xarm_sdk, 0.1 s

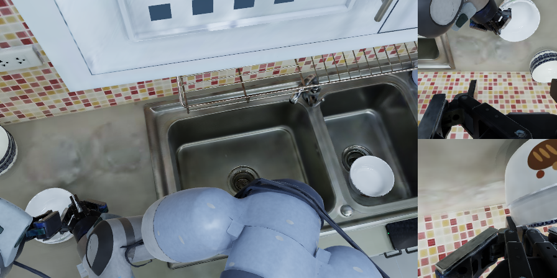R 464 315 91, 80 37 -47, -31 93 21, 8. L 345 313 403, 48 1 -88, -2 100 0, 88. Camera 141 18 1113, 38 -8 -92, -20 -98 0
right.set_servo_cartesian([464.2, 315.1, 90.9, 155.8, 59.1, 177.4])
right.set_gripper_position(75)
left.set_servo_cartesian([345.3, 312.7, 402.9, -179.7, 28.4, -178.7])
left.set_gripper_position(850)

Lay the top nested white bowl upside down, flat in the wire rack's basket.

right.set_servo_cartesian([464.6, 311.3, 89.5, 156.6, 58.8, 177.6])
right.set_gripper_position(3)
